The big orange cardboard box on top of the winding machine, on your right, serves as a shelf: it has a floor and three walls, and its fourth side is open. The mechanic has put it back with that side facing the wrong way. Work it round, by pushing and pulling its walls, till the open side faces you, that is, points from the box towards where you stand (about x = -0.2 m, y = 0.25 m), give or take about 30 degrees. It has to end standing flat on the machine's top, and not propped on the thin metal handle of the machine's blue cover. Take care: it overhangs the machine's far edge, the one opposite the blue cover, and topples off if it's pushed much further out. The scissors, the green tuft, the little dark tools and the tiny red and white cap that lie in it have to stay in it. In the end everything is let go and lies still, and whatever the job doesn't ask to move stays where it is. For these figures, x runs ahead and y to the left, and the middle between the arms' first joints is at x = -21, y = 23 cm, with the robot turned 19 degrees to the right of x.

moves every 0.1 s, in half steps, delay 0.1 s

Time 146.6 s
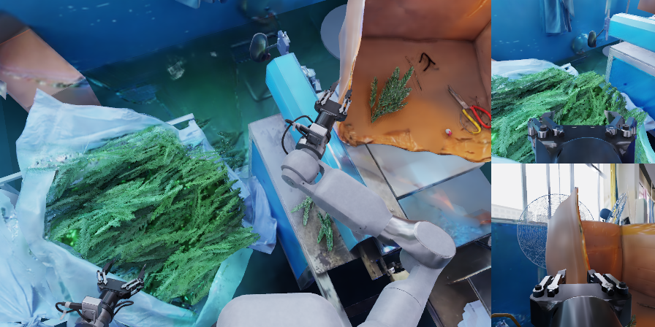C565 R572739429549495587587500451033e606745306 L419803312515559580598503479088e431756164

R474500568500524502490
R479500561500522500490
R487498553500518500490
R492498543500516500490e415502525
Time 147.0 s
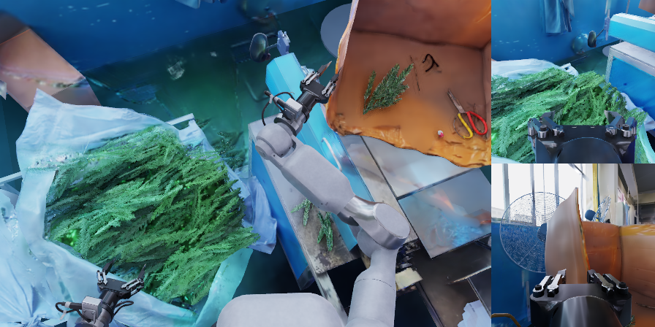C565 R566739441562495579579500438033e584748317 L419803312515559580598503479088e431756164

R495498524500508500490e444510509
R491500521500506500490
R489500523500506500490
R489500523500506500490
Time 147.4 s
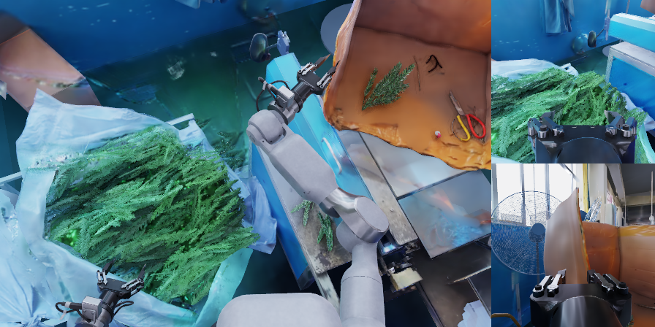C565 R566739446568495574574500432033e572748320 L419803312515559580598503479088e431756164

R491496521
R491496517502504500490
R491496515
R491496515500502500490
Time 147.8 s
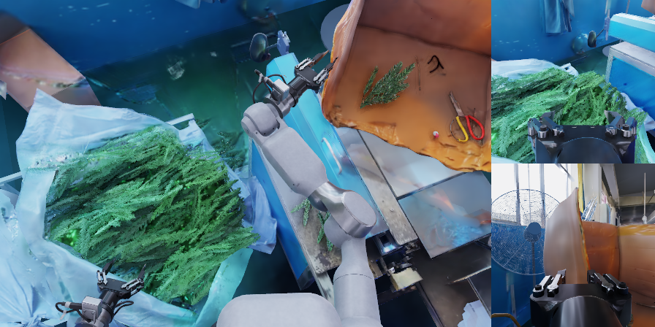C565 R565739450571495570570500429033e564745323 L419803312515559580598503479088e431756164

R489494517500502500490
R487494515
R490496509
R492496504
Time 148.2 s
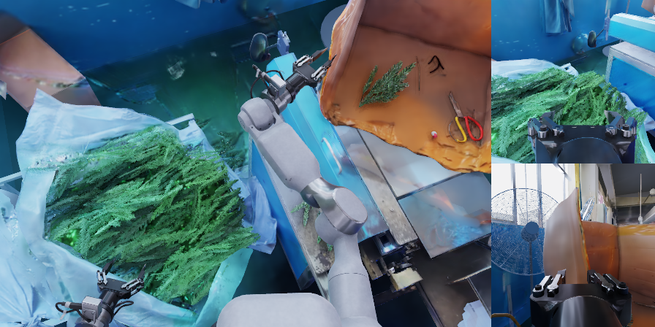C565 R564739452572495569569499428033e560743324 L419803312515559580598503479088e431756164

R492496502
R492494502
R492494502e492504498
R492496502e490504499
R490500503
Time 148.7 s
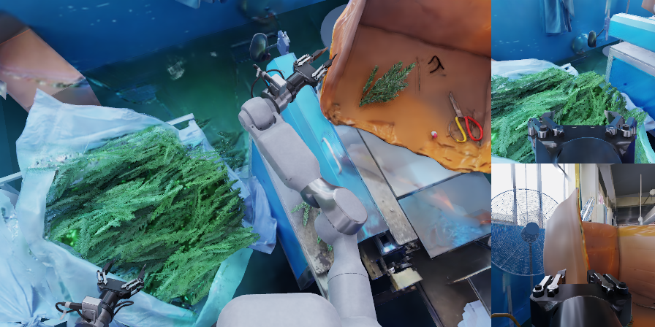C565 R565739452572495569569500428033e559743324 L419803312515559580598503479088e431756164

R490498503
R492498502
R494498500
R496498500
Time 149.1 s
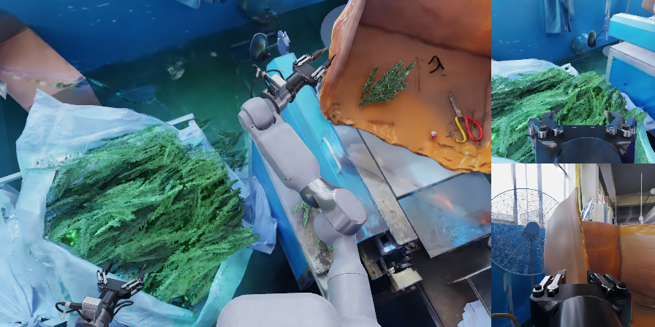C565 R564739452572495569569500428033e559743323 L419803312515559580598503479088e431756164

R496496500
R496496500
R496498500
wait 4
R500500500502502500524
R500500500500502500524
R491500490500500500540
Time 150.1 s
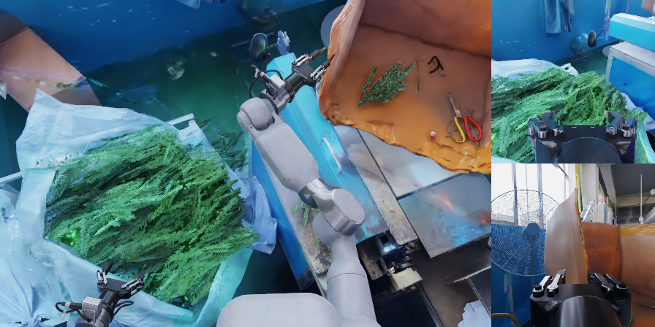C565 R563738452572494569569500428041e559744323 L419803312515559580598503479088e431756164

R487504481500498500529
R466506464500494500529
R453502451498490498517
R455500454500490500509
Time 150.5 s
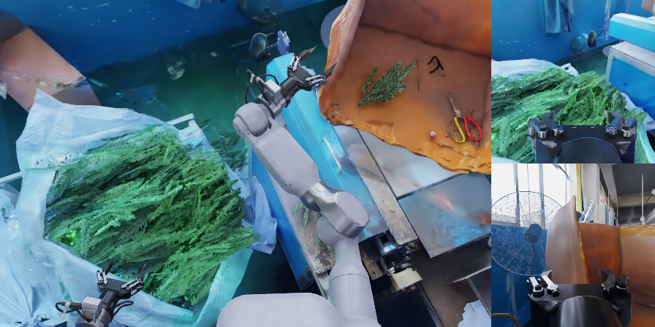C565 R559738447570494571571500429083e562747322 L419803312515559580598503479088e431756164

R466498458500490500500
R474498459500490500500e523540479
R482500465500492500500e517542477
R484506471498494502500
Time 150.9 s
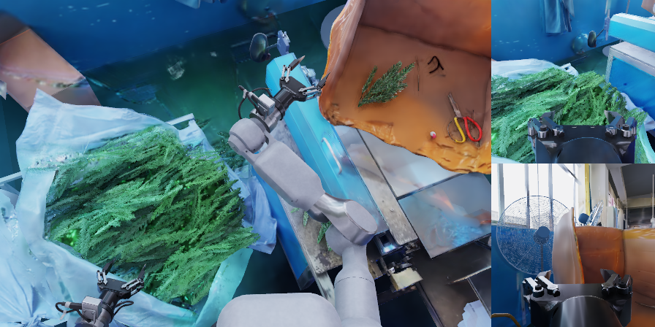C565 R552736438565493575575499434088e568753319 L419803312515559580598503479088e431756164

R489502477500494502500
R493502484
R495504486498498500500e497526484
R495504488498498500500e493532482
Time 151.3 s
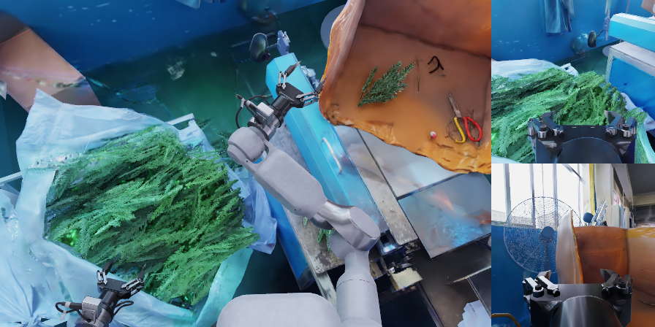C565 R550735433563493577578500437088e570757316 L419803312515559580598503479088e431756164

R493510488498496502500
R493506488
R495504488500496500500
R500504492e495524484
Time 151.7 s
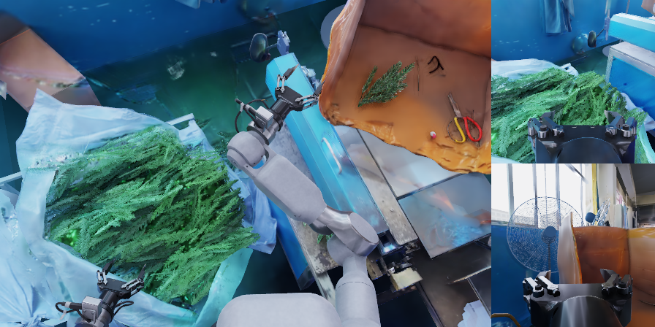C565 R548735431561494579579500439088e570761314 L419803312515559580598503479088e431756164

R502506498e489522487
R500512500
R500508502
R500506502
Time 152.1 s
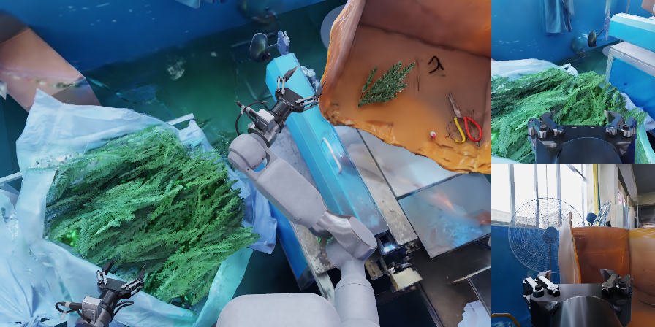C565 R549735430560494580580500440088e569764312 L419803312515559580598503479088e431756164

R500506502
R500506502
R502504502
R500502500
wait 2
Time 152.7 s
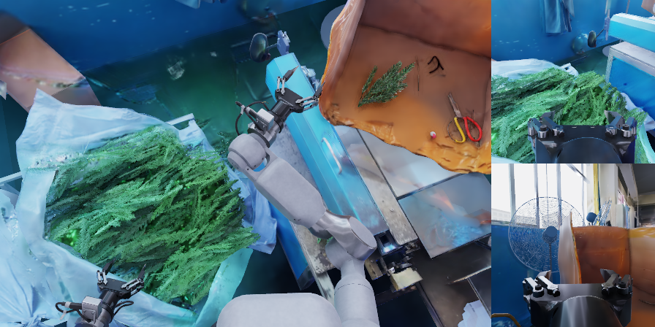C565 R549736430560494580580500440088e569764312 L419803312515559580598503479088e431756164

hold
hold
hold
hold
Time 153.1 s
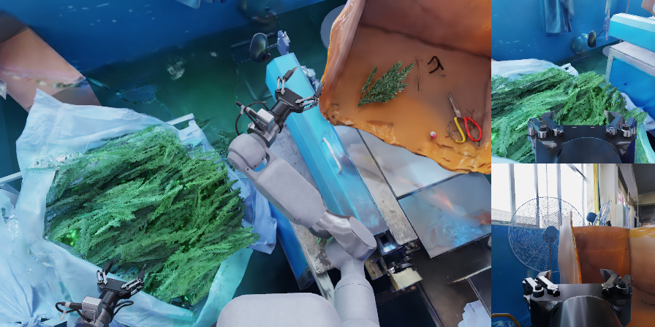C565 R548736430560494580580500440088e569764312 L419803312515559580598503479088e431756164

hold
hold
hold
hold
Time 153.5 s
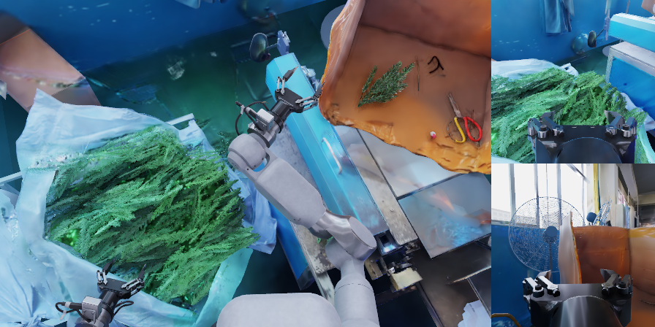C565 R548736430560494580580500440088e569764312 L419803312515559580598503479088e431756164

hold
hold
hold
hold
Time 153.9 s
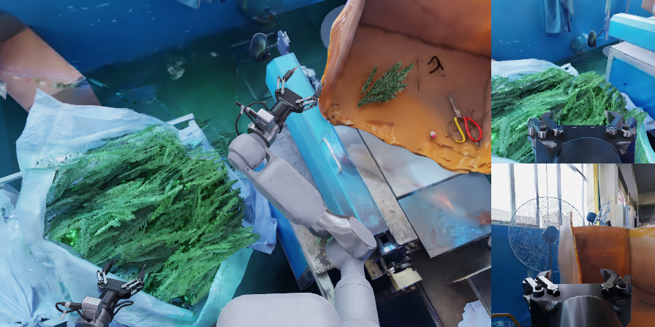C565 R548736430560494580580500440088e569764312 L419803312515559580598503479088e431756164

done
